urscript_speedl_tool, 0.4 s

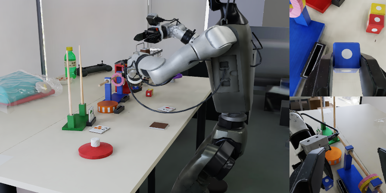R -15 163 1411, -68 14 -72, -73 -3 68, 53. L -36 333 1324, -1 60 80, 100 1 0, 24. Camera 400, 0 27 96, 100 0 0

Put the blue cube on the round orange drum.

speedl(in_tool([-0.001, 0.002, 0.000, 0.00, -0.02, -0.01]), a=5) # right
rq_move(93) # right
speedl(in_tool([-0.050, -0.084, -0.059, 0.24, 0.00, -0.17]), a=5) # left
rq_move(216) # left
